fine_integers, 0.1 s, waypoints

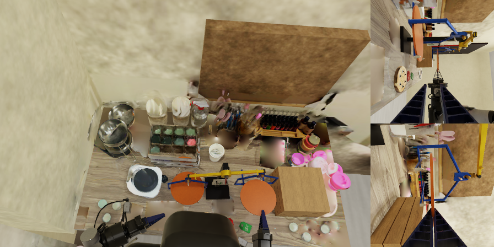R 269 -308 161, 100 2 0, 0 0 100, 4. L 236 92 132, 51 -86 0, 0 0 100, 25. Camera 31 14 1301, 48 1 -88, 7 -100 2
26934,-30759,16083,12072,12213,12235,398,23560,9213,13186,15316,4190,4221,2489

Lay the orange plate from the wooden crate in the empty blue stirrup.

28828,-30725,15654,12040,12177,12178,0,23648,9247,13134,15305,4208,4227,2528
